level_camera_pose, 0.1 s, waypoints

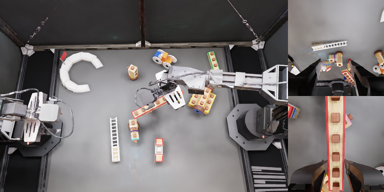R 91 787 254, -4 100 -1, -45 -1 89, 31. L -295 690 136, 42 91 1, 0 -1 100, 51. Camera 925, -1 95 31, 100 1 0
R523697313496600499455499589031 L426673284542591501500499600051

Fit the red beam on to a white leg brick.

R520694321494600500484499599000 L427673285541591502498499600052
